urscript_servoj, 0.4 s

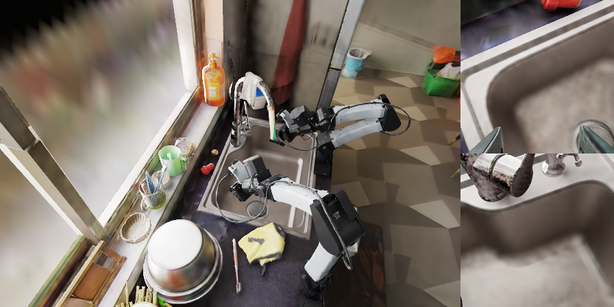R joints 14 35 20 -28 22 25, 231 -306 108, 75 -20 -63, -31 -95 -8, 98. L joints -41 90 55 -12 -8 -12, 333 43 119, 61 -33 -72, -44 -90 4, 48. Camera 184 642 982, 19 -65 -74, -96 -28 0
servoj([0.2512, 0.6024, 0.3412, -0.4917, 0.3834, 0.4391]) # right
rq_move(1) # right
servoj([-0.7122, 1.5731, 0.9684, -0.2156, -0.1460, -0.2128]) # left
rq_move(130) # left

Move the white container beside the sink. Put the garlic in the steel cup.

servoj([-0.0031, 0.7300, 0.2805, -0.1821, 0.3317, 0.2659]) # right
rq_move(0) # right
servoj([-0.7664, 1.7779, 1.1140, -0.0699, -0.2244, -0.2224]) # left
